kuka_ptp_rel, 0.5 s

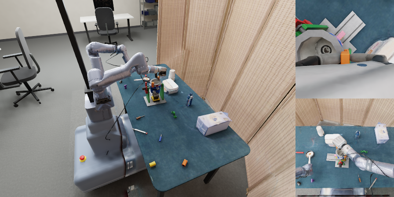R joints 88 -73 23 -89 13 30 -77, 484 54 212, -17 20 -96, 74 67 1, 14, tips -6 111 104, -24 128 132, -28 82 82, -48 88 81, -64 89 70. L joints -63 -93 1 -65 -71 92 49, 245 501 39, -29 1 -96, 7 100 0, 26, tips -17 107 107, -2 130 135, 8 89 66, 27 85 67, 45 85 61. Camera 66 -923 873, 24 73 -65, 95 -32 -1

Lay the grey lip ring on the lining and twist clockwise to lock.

R: PTP_REL {A1 -0.70, A2 -0.98, A3 0.18, A4 0.23, A5 -1.18, A6 0.36, A7 0.21}
R: GRIP(0.0)
L: GRIP(31.9)
